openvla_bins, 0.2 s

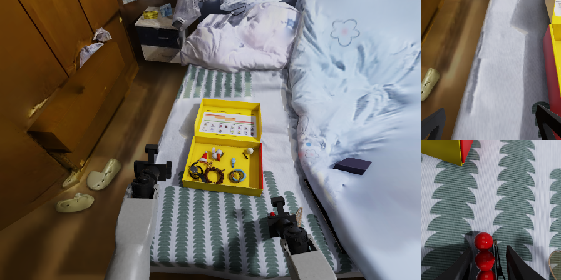R 258 310 827, 0 2 100, 98 -19 0, 33. L -218 94 836, -7 -26 96, 99 6 8, 89. Base. Camera 876, -1 -60 -80

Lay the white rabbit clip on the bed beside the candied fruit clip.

126 118 115 136 127 128 96 128 128 128 128 128 128 252 128 128 128
